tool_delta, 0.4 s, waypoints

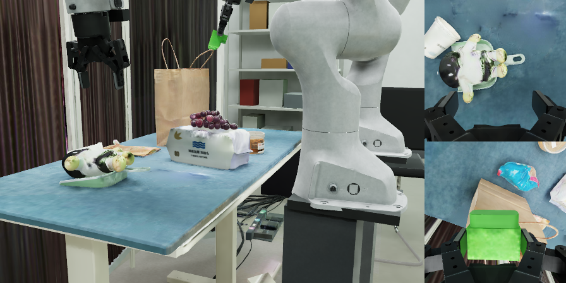R 28 -110 1455, -30 96 0, 0 0 -100, 58. L -245 46 900, 7 98 16, 92 0 -40, 85. Camera 279, 0 19 98, 100 0 0

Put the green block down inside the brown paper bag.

R432532487505516525460 L500500500500500500499
